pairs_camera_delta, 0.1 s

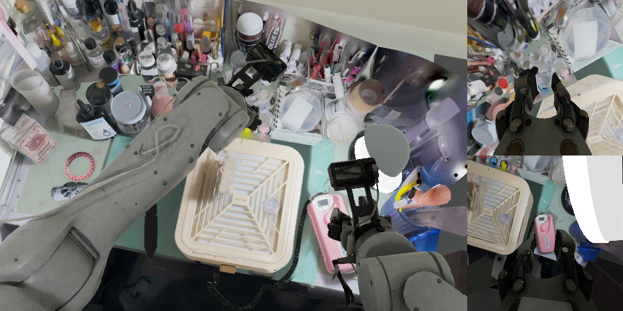R 194 95 884, -8 -28 96, 99 -14 4, 37. L 27 -94 1022, 25 -14 96, 73 68 -9, 24. Camera 1027, 0 -30 -95

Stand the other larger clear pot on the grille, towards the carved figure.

R: rotation rx=-0.1 ry=+0.0 rz=-0.1 grip=+1 | L: position x=-1 y=+0 z=-6 rotation rx=+0.2 ry=+0.2 rz=-0.1 grip=-15
